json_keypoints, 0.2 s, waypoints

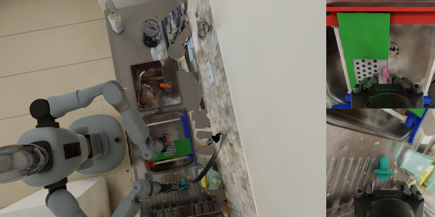R 579 -354 74, 70 -30 -65, 71 33 62, 57. L 561 -80 21, 34 -3 -94, 0 100 -3, 26. Camera 537 16 1456, 3 9 -100, 98 -19 1
{"right": {"points": [494.8, -318.5, 151.6, 551.4, -366.7, 49.9, 606.3, -341.2, 97.5]}, "left": {"points": [520.0, -76.6, 133.7, 561.4, -56.8, 20.5, 561.2, -102.5, 21.7]}}

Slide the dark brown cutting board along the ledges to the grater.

{"right": {"points": [494.7, -318.5, 151.6, 550.8, -366.8, 49.4, 606.7, -341.0, 97.9]}, "left": {"points": [518.7, -75.4, 137.3, 559.8, -55.0, 24.0, 559.7, -101.3, 25.2]}}
